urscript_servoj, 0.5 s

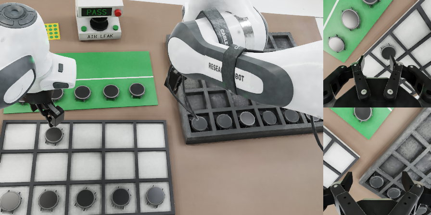R joints 11 3 11 -119 -1 123 -22, 511 -189 141, 1 -1 -100, 72 -69 1, 87. L joints -20 -1 -14 -134 0 133 12, 435 157 77, 1 0 -100, -68 -73 -1, 60. Camera 3 -1 858, 51 -15 -85, -4 -99 15
servoj([0.1892, 0.0482, 0.1976, -2.0820, -0.0207, 2.1423, -0.3802]) # right
rq_move(1) # right
servoj([-0.3476, -0.0239, -0.2476, -2.3386, -0.0009, 2.3175, 0.2154]) # left
rq_move(80) # left

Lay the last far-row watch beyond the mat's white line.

servoj([0.1809, 0.0056, 0.1997, -2.1393, 0.0012, 2.1537, -0.4010]) # right
rq_move(0) # right
servoj([-0.3476, -0.0095, -0.2477, -2.3264, -0.0001, 2.3158, 0.2183]) # left
rq_move(79) # left
